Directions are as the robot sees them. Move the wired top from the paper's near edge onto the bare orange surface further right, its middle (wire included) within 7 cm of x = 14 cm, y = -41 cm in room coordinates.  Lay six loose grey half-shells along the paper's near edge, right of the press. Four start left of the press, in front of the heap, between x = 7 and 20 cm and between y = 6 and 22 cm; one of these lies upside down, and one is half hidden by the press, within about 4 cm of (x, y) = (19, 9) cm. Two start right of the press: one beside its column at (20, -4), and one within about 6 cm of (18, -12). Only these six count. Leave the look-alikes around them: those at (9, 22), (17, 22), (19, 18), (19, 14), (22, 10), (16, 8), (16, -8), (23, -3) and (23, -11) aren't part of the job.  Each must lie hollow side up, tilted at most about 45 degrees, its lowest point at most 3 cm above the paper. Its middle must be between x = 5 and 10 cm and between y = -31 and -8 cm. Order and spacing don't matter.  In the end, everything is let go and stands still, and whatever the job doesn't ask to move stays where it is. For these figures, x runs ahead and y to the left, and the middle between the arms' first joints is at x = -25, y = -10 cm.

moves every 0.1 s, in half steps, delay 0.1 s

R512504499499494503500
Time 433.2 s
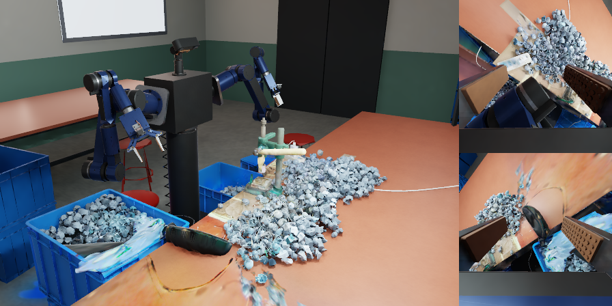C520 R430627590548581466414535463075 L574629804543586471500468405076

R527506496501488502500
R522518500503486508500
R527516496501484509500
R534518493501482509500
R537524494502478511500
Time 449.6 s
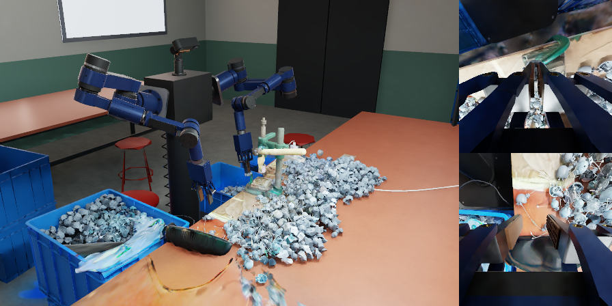C520 R475678609514597521583501444037 L520688703515597482576500566003

L441520393
L445526392
L452532402
L457536413
L472546446
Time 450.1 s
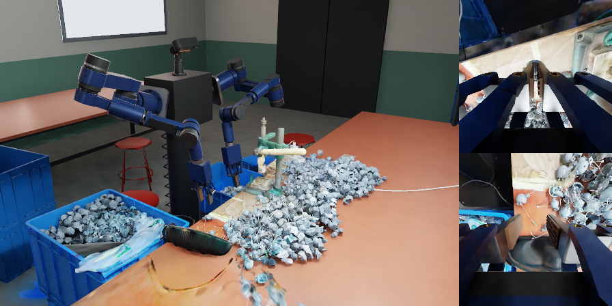C520 R475678609514597521583501444037 L507694675516597482576500565003

L486556480
L493546497
L498532501
L498516501500500500514
L498504501500502500513
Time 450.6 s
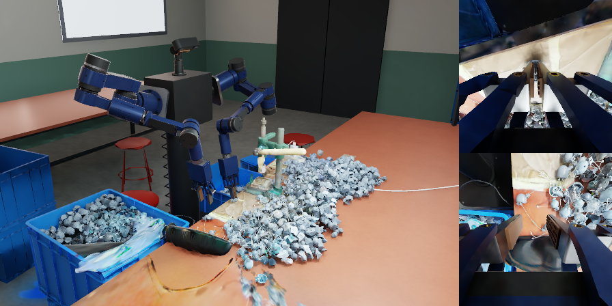C520 R475678609514597521583501444037 L504704670515597482576500565004

L500500500500502500511
hold
hold
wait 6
L501470502
L502440506
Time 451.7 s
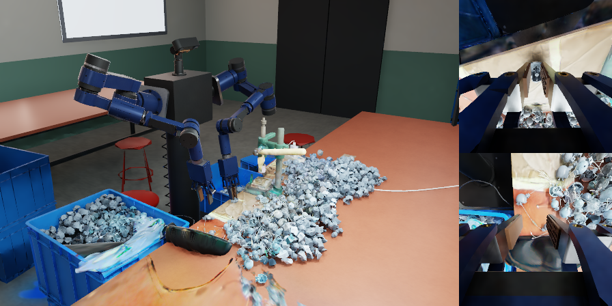C520 R475678609514597521583501444037 L504704670515597482576500564014

L523442547
L540452589
L550466604
L556476609
L557486611
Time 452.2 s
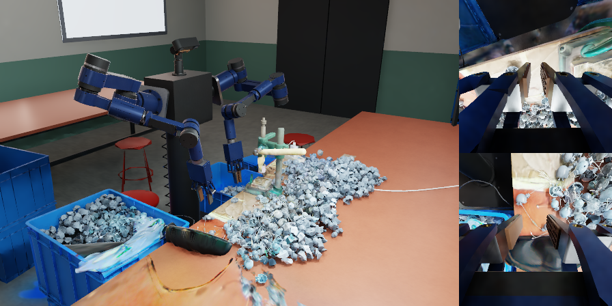C520 R475678609514597521583501444037 L511691689515597482577500564014

L566490610
L573496605
L578500602
L591506590500498500507
L601512579500498500507
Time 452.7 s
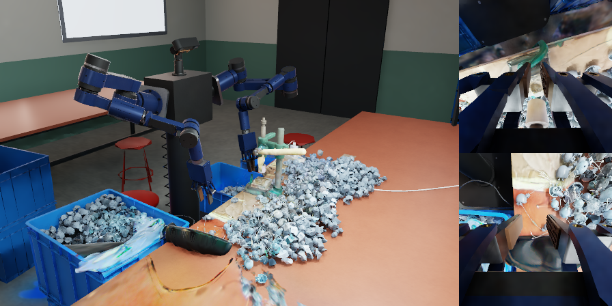C520 R475678609514597521583501444037 L530690717515597482577500564015

L609518563500496500513
L611522545500496500510
L599522534500496500513
L588518529502496499508
L562514520502498499509
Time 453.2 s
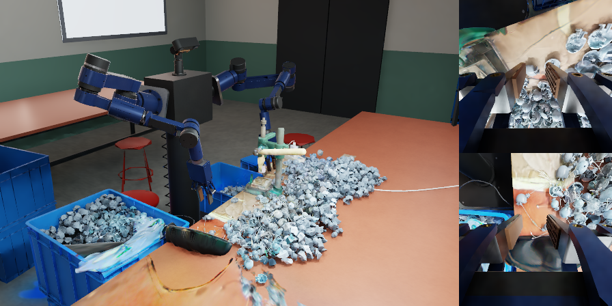C520 R475678609514597521583501444037 L557695730515597481577500564032

L546512514500498500505
L523506509
L505502504
hold
hold
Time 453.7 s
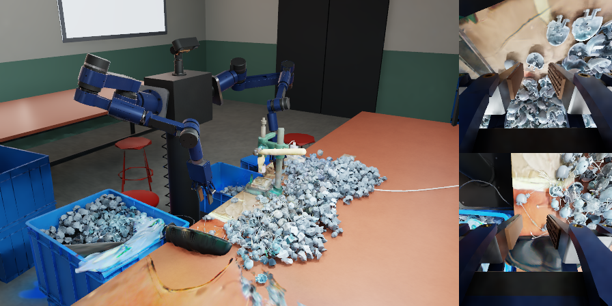C520 R475678609514597521583501444037 L565697733516597482576500565037

hold
L501516497500500500489
L498532494500500500489
L499532496501500502489
L499528496
L502522496
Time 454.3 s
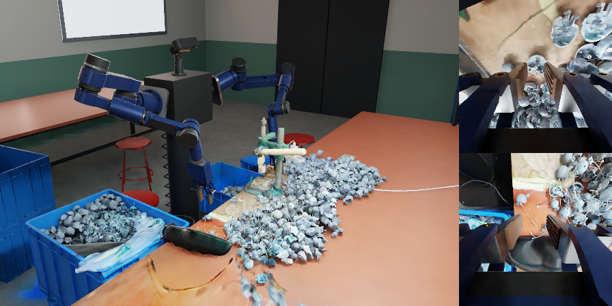C520 R475678609514597521583501444037 L565702732515597482576500565024

L501518497
L502510499500500500477
L500502500500500500477
L500500500500500500489
hold
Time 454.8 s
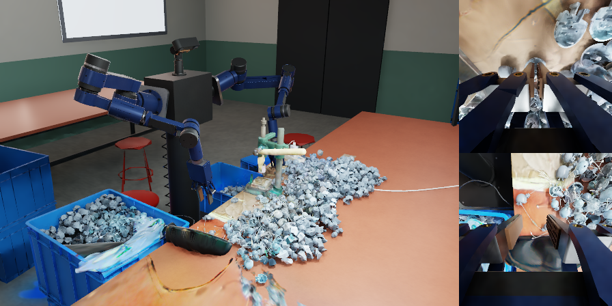C520 R475678609514597521583501444037 L565705731515597482576500564003

hold
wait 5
L498472504
L496444505
L463440492
L427444482
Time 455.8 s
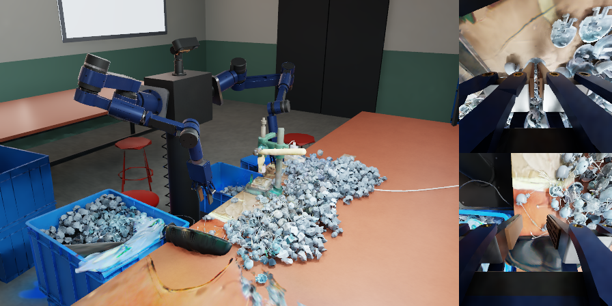C520 R475678609514597521583501444037 L563698732515597482576500565003

L402458471
L392466463
L389476452
L394480437
L406488424
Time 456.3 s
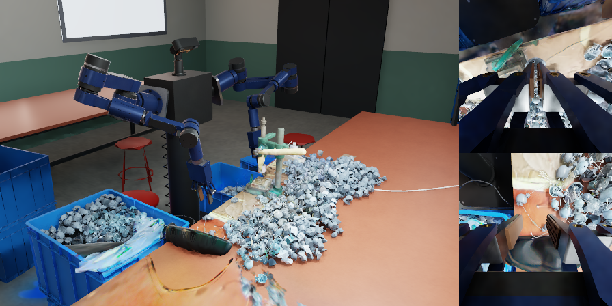C520 R475678609514597521583501444037 L537689723515597482576500565003

L415494408
L425500401
L432504398
L444516395
L457526391
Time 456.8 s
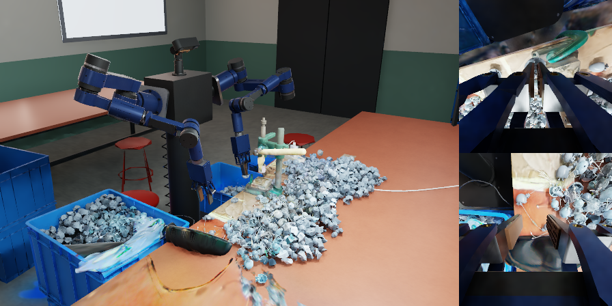C520 R475678609514597521583501444037 L518688697515597482576500565003

L472538403
L487544414
L490552451
L493556483
L495544496
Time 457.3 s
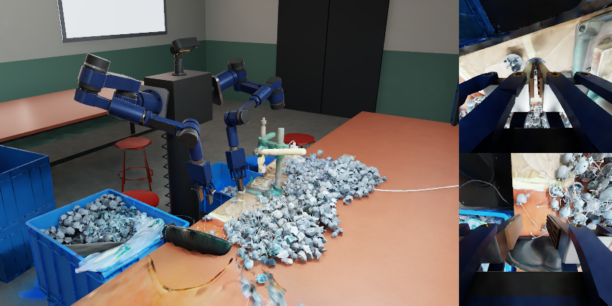C520 R475678609514597521583501444037 L513699677515597482576500565003

L497532502
L498516501500500500514
L498504501500500500513
L500500500500500500510
hold
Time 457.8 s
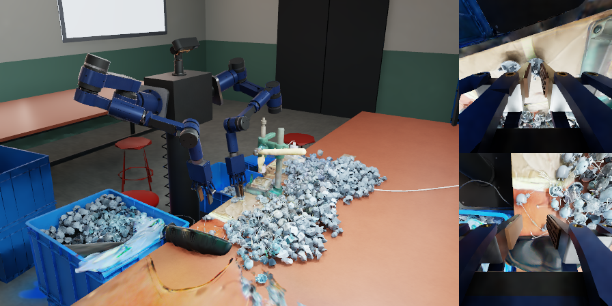C520 R475678609514597521583501444037 L512705677515597482576500565014

hold
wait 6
L501472502
L502444503
L508440543
L512446584
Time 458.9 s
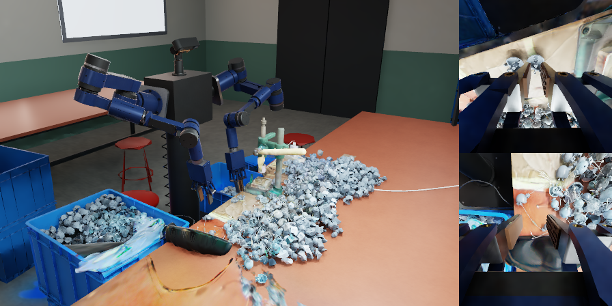C520 R475678609514597521583501444037 L512697679515597482577501564014

L526462604
L536476609
L553486605
L564492604
L579498594500504500500
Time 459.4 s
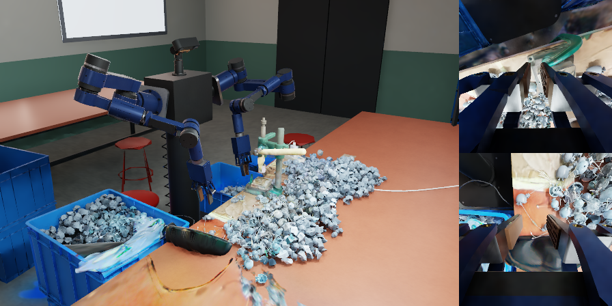C520 R475678609514597521583501444037 L521690706515597482577500564014

L585502585500510500500
L598504554499520498500
L601506527500532500500
L592508507500536500500
L582508492500538500500
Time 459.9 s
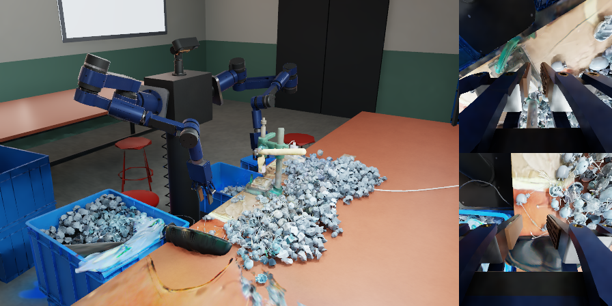C520 R475678609514597521583501444037 L544690721510597478590500544014

L581512473500536500508
L579518460500532500508
L560520449500518500517
L535520442500504500513
L516516453500502500514
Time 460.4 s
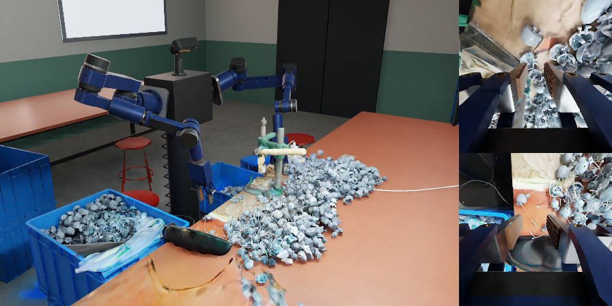C520 R475678609514597521583501444037 L563694711504597476598500518028

L511512466500500500508
L505506482500500500505
L498502497
hold
hold
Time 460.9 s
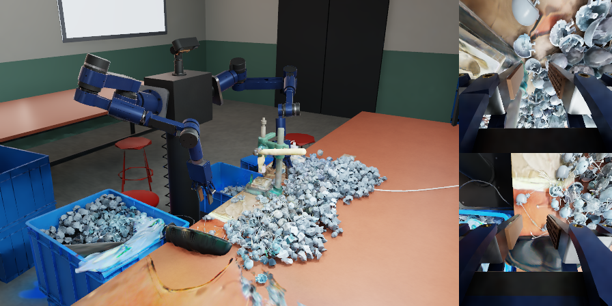C520 R475678609514597521583501444037 L565697705504597476598500518037

L495514489500500500487
L491530480500500500487
L491532484500500500486
L494530487
L497522492
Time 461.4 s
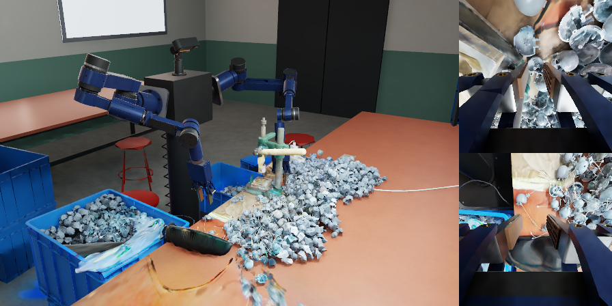C520 R475678609514597521583501444037 L564702702504597476598500518021

L498518497
L499510498501500502481
L500502500501500502481
L502500499500500500491
hold
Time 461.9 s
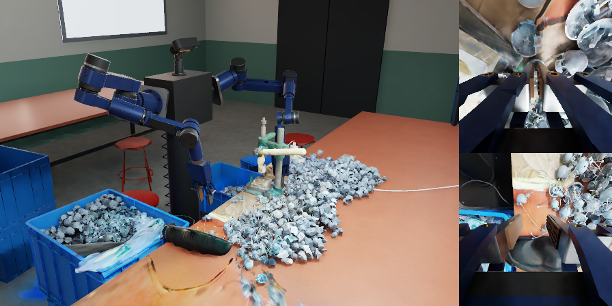C520 R475678609514597521583501444037 L563705701504597476598501518003

hold
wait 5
L499472506
L498442508
L494442543
L484450582
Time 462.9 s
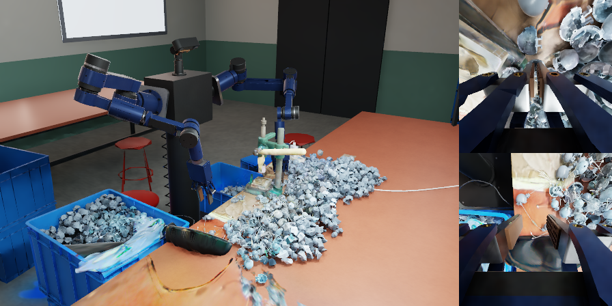C520 R475678609514597521583501444037 L562698703503597476598501518003

L457464588500486500498
L431474577500472500498
L414478547499468498498
L408480522499464498498
L396484490500470500498
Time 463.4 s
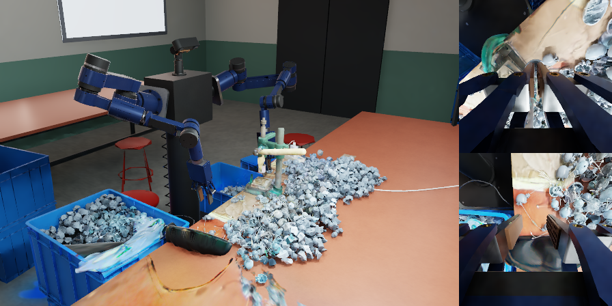C520 R475678609514597521583501444037 L546690722509597478591501540003

L389486462500474500498
L400490433500486500498
L413496409
L431506397
L438514392
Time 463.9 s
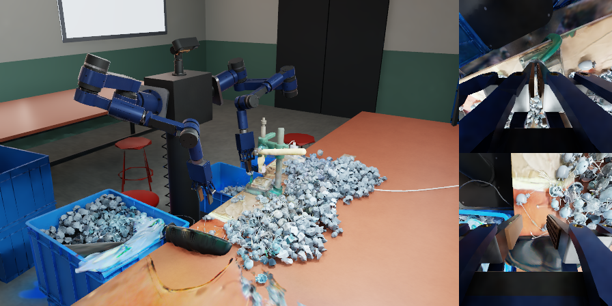C520 R475678609514597521583501444037 L522687706513597480584500555003

L462534407
L480554419
L491562455
L496562483
L498548497
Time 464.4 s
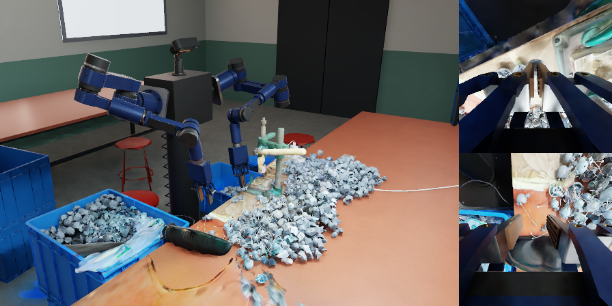C520 R475678609514597521583501444037 L515699686513597480584500555003

L497534502
L498516501500498500514
L500504500500498500513
L500500500500500500511
hold
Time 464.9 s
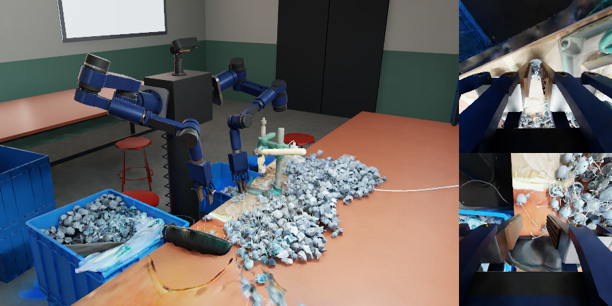C520 R475678609514597521583501444037 L515705686513597480583500555014

hold
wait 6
L500474500496508498500
L500446500491514494500
L492434535491526501500
L482430569491538508500
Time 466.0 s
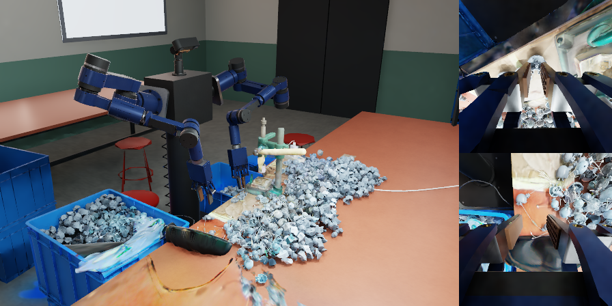C520 R475678609514597521583501444037 L514698688512596475588501547014

L505452577487532524500
L521472580486526539500
L543486577478512539500
L547492567473502538500
L553500570470494528500
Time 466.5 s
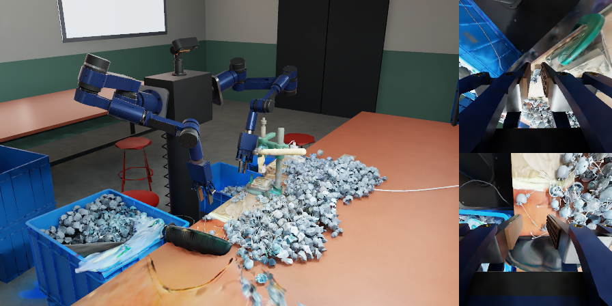C520 R475678609514597521583501444037 L515687706477588459592533519014

L558504567468484517500
L561510560469482504506
L565514555472480495506
L566520542474482484512
L573526535479480476510
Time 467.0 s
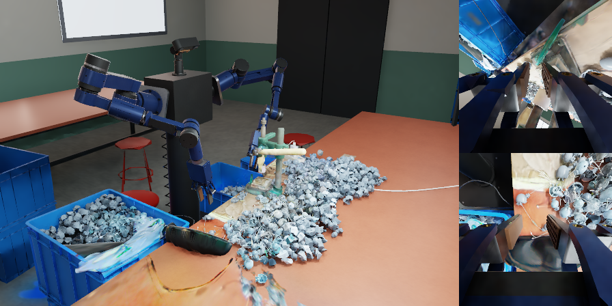C520 R475678609514597521583501444037 L531687720479569431589543516020

L566526518484484470519
L543526514495486479515
L556526507492484474510
L567530502492486464512
L556530503498488465511
